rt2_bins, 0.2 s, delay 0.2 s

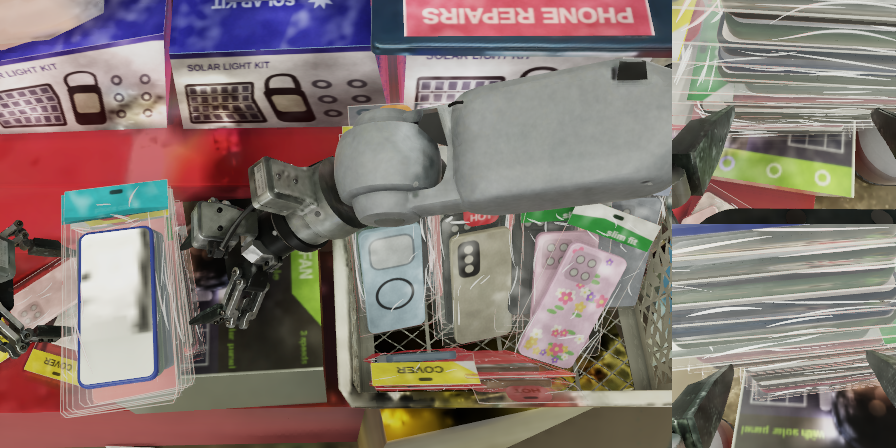R 396 174 382, 1 73 -68, 100 -1 0, 88. L 412 292 381, 0 -73 -69, -100 0 0, 88. Camera 117 62 1123, 39 -8 -92, -21 -98 0

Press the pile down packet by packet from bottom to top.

0 127 125 133 128 128 128 0 127 131 132 130 128 129 0
